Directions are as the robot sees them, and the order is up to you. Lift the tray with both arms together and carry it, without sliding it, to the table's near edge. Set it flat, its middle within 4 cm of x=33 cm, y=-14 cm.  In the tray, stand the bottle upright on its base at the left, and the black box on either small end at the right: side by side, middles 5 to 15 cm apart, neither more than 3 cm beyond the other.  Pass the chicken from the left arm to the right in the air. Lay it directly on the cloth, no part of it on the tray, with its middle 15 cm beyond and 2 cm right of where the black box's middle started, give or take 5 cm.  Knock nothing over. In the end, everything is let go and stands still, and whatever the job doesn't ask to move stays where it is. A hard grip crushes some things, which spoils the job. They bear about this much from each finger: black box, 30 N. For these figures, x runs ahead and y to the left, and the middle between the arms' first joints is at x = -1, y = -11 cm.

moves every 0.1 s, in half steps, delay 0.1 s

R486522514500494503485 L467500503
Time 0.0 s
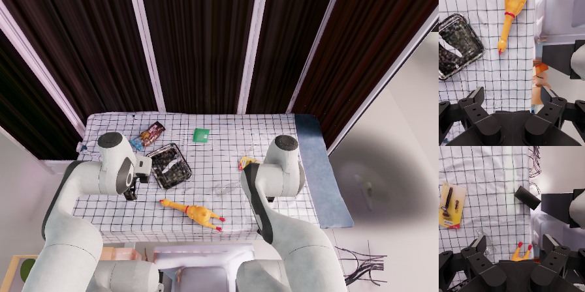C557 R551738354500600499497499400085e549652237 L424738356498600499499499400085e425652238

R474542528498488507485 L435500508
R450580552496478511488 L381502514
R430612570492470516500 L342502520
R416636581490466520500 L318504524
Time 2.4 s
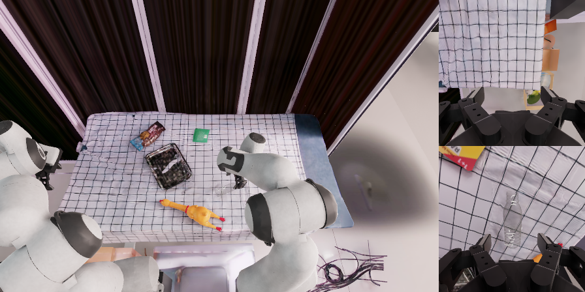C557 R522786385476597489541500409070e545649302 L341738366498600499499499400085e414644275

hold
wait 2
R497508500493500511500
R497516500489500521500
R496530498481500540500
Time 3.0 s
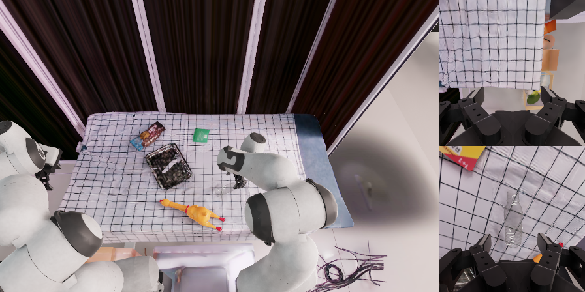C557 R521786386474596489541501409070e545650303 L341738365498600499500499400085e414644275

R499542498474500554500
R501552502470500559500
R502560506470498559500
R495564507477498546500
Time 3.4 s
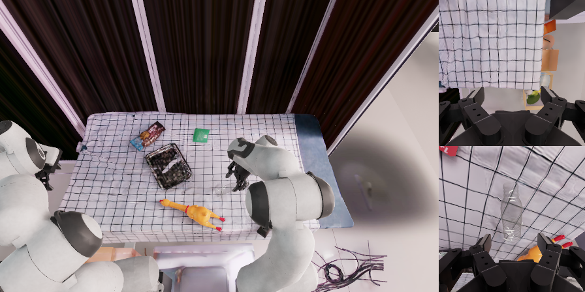C557 R520791384452585480540501408070e547654312 L341738365498600499500499400085e414644275

R487566506485498532500
R477558503489496519500
R472548499493496513500
R474526500495496509500
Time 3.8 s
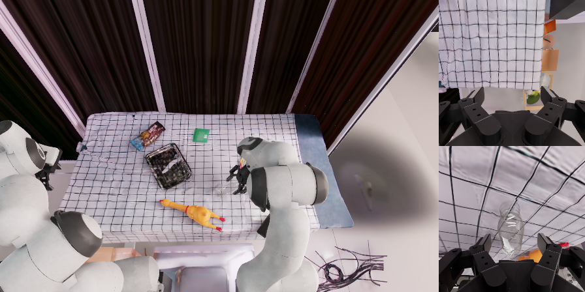C557 R521802384440576474540500408070e549662325 L341738365498600499500499400085e414644275

R483508501496498508500
R491496502498500507500
R494492502
R496490501
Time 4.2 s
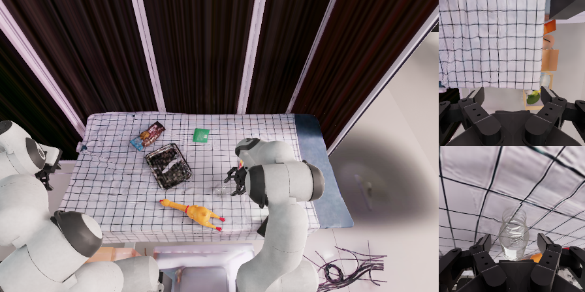C557 R518805384439575472541500409070e549664328 L341738365498600499500499400085e414644275

R496490498
R496492498
R498494497
R499496498
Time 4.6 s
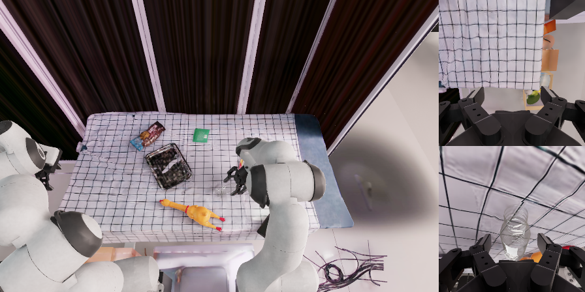C557 R518804385438573472541500409070e550665328 L341738365498600499500499400085e414644275

hold
hold
hold
hold
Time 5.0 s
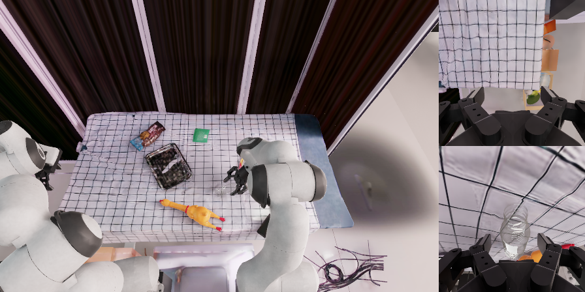C557 R518804384437573472541500409070e550665328 L341738365498600499500499400085e414644275

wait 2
R502500499500500497460
R502500499500500497460
R502500499500500497460
R502502499500500497460
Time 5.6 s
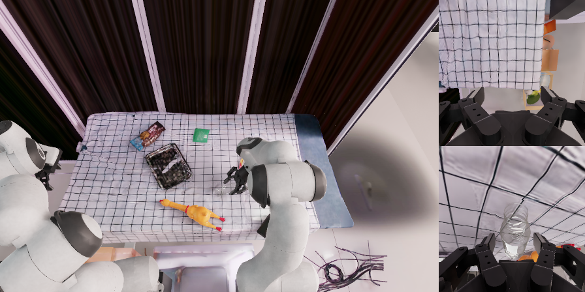C557 R518804384437573472541500409055e550665328 L341738365498600499500499400085e414644275

R502502499500500497460
R502500499500500497460
R502502499500500497463
R502502499500500497464
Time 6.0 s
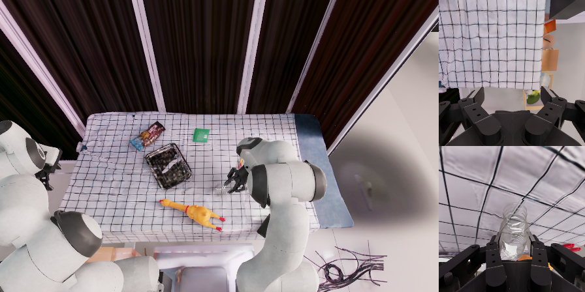C557 R518804384437573472541500409036e550664328 L341738365498600499500499400085e414644275

R502502499500500497464
hold
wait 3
R502472499506500495490
R502442499511498491490
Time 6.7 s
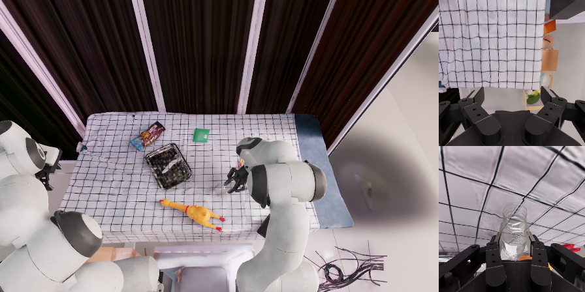C557 R518804385438573472541501409036e550664327 L341738365498600499500499400085e414644275

R498400501523498487490
R490364500529496485490
R455358510543494477490
R424364517552490469490
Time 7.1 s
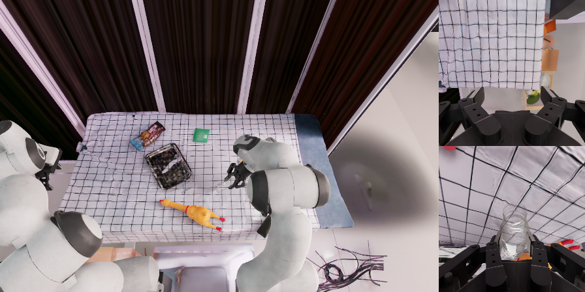C557 R517793388444580479544507410036e548658318 L341738365498600499500499400085e414644275

R382402524559488461490
R354438531558484457490
R343470537557484453490
R349490545553484454490
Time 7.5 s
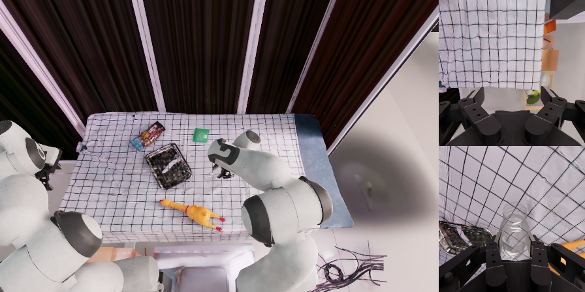C557 R500778395463593503553524419036e542649303 L341738365498600499500499400085e414644275

R398500535537490469490
R417508540529492472490
R452512543520496477490
R439510558524496469490
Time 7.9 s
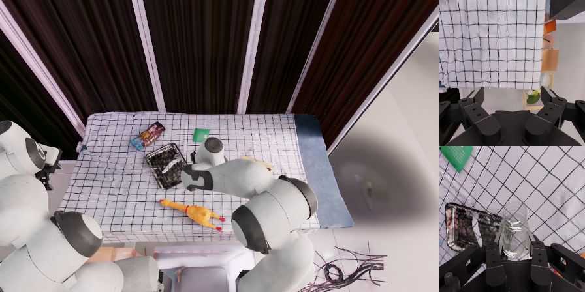C557 R480776398480595523565530430036e535650302 L341738365499600499500499400085e414644275

R442510553520498474490
R408508564527496463490
R383508574533492454490
R364506586537492440490
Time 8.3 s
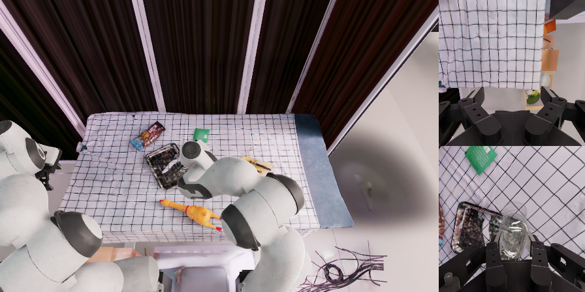C557 R468775403492593536573529438036e527654304 L341738365499600499500499400085e414644275

R351504599539494433490
R350506607541496429490
R351508615540496428490
R373532610535500437490
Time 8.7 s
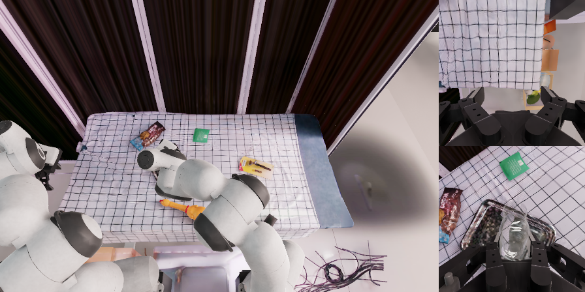C557 R445773410516584552585516449036e508664306 L341738365499600499500499400085e414644275

R391556604529502449490
R427574588518504465490
R455582576511506476490
R485556562508506484490
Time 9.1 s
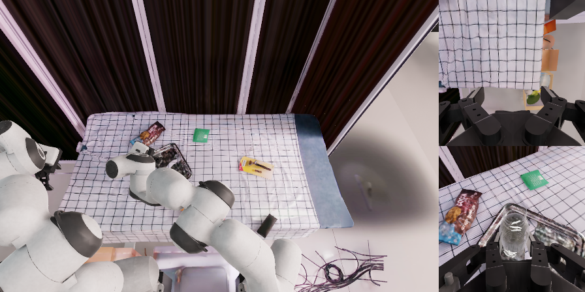C557 R427780418531572563588504453036e491683310 L341738365499600499500499400085e414644275

R503530549504506489490
R512508539501506492490
R519496531499506493490
R523496525499508493490
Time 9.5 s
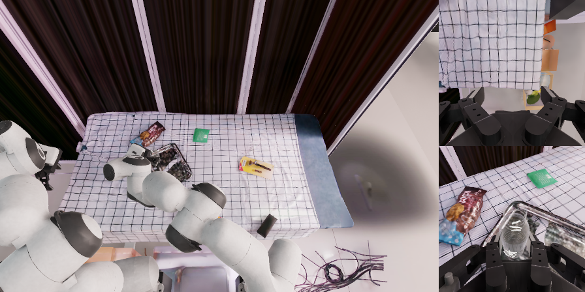C557 R423786422532569565588503453036e486693313 L341738365499600499500499400085e414644275

R526500523498508491490
R522506518498506494490
R514510512
R505510503
